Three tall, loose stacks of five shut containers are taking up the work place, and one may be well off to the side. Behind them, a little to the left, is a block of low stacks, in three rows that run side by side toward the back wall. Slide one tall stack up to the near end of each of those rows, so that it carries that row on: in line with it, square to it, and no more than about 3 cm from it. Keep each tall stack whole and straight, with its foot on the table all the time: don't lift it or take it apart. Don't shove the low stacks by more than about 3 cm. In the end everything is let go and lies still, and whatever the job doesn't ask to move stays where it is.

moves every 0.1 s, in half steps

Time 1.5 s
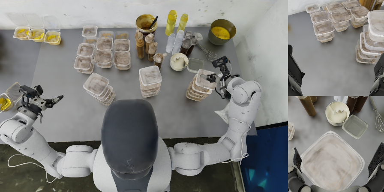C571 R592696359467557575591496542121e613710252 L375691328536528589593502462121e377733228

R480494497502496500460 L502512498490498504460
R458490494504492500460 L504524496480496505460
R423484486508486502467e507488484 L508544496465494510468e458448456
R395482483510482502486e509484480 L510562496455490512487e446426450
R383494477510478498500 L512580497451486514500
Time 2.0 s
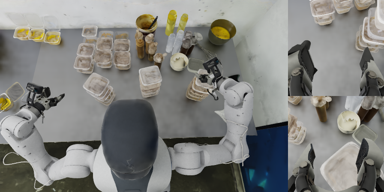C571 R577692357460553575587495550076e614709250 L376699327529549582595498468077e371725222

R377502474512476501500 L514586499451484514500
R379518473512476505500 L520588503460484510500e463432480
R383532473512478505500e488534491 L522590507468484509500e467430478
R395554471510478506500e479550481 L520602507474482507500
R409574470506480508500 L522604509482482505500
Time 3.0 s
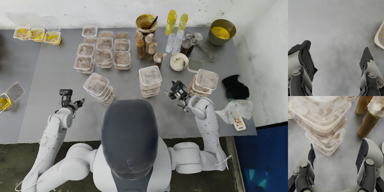C571 R533725345429531563565493576076e597736235 L384750331495568573600503504076e368712208

R483626485499490516500 L542594466522494503500
R489626487497492516500 L554580454526498503500
R491624488497492514500 L562570447528498503500
R492616490497492512500 L587554444530502499500
R494608492497492512500e488506495 L605540445532506497500
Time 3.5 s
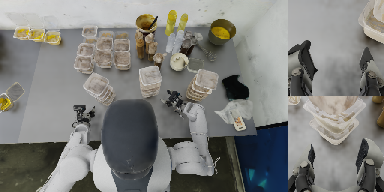C571 R530755342421522557558498582076e584744227 L400764322492542590600506506076e383715192

R496580494498496508500e514492503 L618522449532508495500
R498562492496496500500 L628510456532510491500
R498530496 L604504469524508491500
R500508500e530480507 L575504479514506493500e539516488
Re532480505 L538498492506504496500
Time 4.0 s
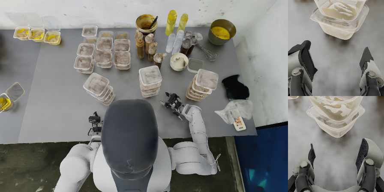C571 R530764341419521555557501582076e587743228 L425764314500521598600501500076e395718185

R500506494 L512502497
R498504498
hold
hold
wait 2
L502500506500498500500
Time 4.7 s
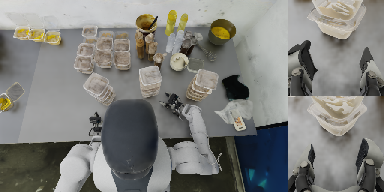C571 R530765341419521555556501583076e589741228 L425764314501521598600501499076e395719185

L506500510500496500500
L513498531502488500500
L520500547500480498500
L521496567502476496500
L514494581502476498500
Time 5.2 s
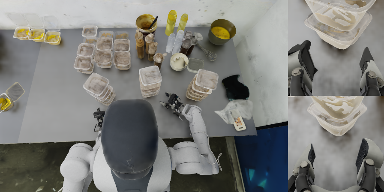C571 R530765341419521555556501583076e589741228 L428765324485521597599501515076e406731192

L503494574502480498500
L493492564504484498500
L473496563502478500500
L461496568500472500500
L438494579502466500500
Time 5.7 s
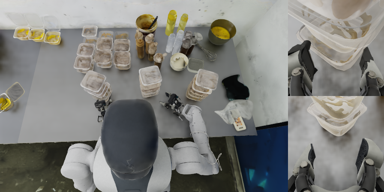C571 R530765341419521555556501583076e589741228 L423765339468521592595501533076e416744206

L422494585502462500500e578542592
L408494582502464500500e574532591
L400498576502466498500
L397498565502472500500
L399494558502478500500
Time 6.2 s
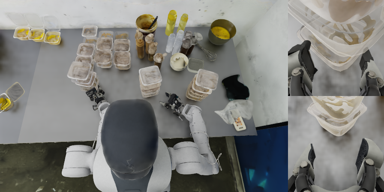C571 R530765341419521555556501583076e589741228 L398765360441521578580500560076e428752230

L416496542500484500500e513504559
L430494533500490500500e516500547
L457500518500492498500
L472500509
L496500500
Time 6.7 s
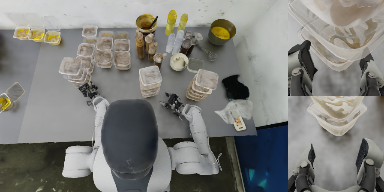C571 R530765341419521555556501583076e589741228 L386764366436521574575501566076e430752239

L506498490
L525488475
L540482464
L537464476e527496475
L525450489e522498493
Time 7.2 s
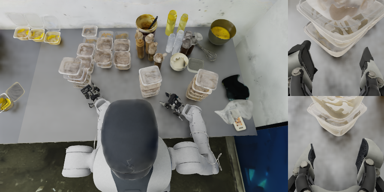C571 R530765341419521555556501583076e589741228 L392760361435521573575501566076e433752234

L498446510
L477452525502504500500
L461464526502506500500
L459478520502506500500
L467490513502504500500
